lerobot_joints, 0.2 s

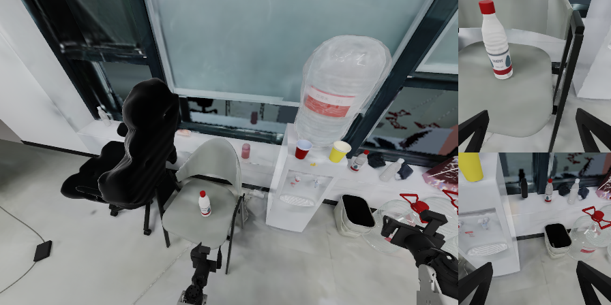R joints 25 -6 -30 123 -19 -39 -3, 419 -520 897, 82 -38 -43, -42 -91 0, 84. L joints -22 4 -8 -85 1 -8 2, 450 149 602, 92 -18 -34, -19 -98 0, 89. Torso joints -310. Base. Camera 160 61 1477, 73 0 -69, -1 -100 0
{"right_j1.pos": 25.0, "right_j2.pos": -6.2, "right_j3.pos": -30.4, "right_j4.pos": 123.4, "right_j5.pos": -19.2, "right_j6.pos": -38.7, "right_j7.pos": -3.4, "right_grip.pos": 94, "left_j1.pos": -22.2, "left_j2.pos": 4.4, "left_j3.pos": -7.9, "left_j4.pos": -84.9, "left_j5.pos": 0.5, "left_j6.pos": -7.8, "left_j7.pos": 2.4, "left_grip.pos": 99, "t1.pos": -310.0, "forward.pos": 0.0, "left.pos": 0.0, "turn_left.pos": 0.0}

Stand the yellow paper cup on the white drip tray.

{"right_j1.pos": 25.0, "right_j2.pos": -6.2, "right_j3.pos": -30.4, "right_j4.pos": 123.4, "right_j5.pos": -19.2, "right_j6.pos": -38.8, "right_j7.pos": -3.4, "right_grip.pos": 93, "left_j1.pos": -22.2, "left_j2.pos": 4.4, "left_j3.pos": -7.9, "left_j4.pos": -84.9, "left_j5.pos": 0.5, "left_j6.pos": -7.8, "left_j7.pos": 2.4, "left_grip.pos": 99, "t1.pos": -310.0, "forward.pos": 9.7, "left.pos": -2.6, "turn_left.pos": 0.6}
